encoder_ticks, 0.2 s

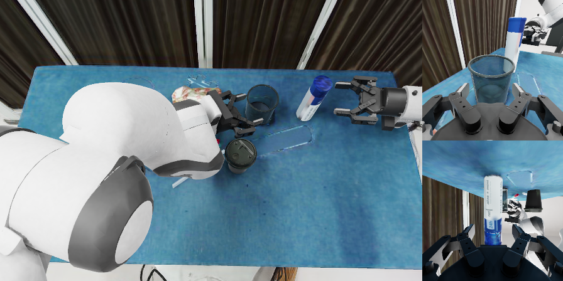R joints -42 64 25 -72 49 92 5, 675 -300 124, 8 98 -17, -100 8 0, 74. L joints -14 43 -5 -109 -131 132 115, 652 -72 59, 54 -77 -33, -82 -58 0, 85. Camera 210 2 845, 38 4 -92, 11 -99 0
1570,2774,2334,1227,2610,3098,2107,74,1893,2535,1990,813,559,3553,3353,85

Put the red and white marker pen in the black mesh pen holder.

1570,2775,2334,1227,2610,3098,2107,74,1907,2455,2004,742,634,3581,3319,81
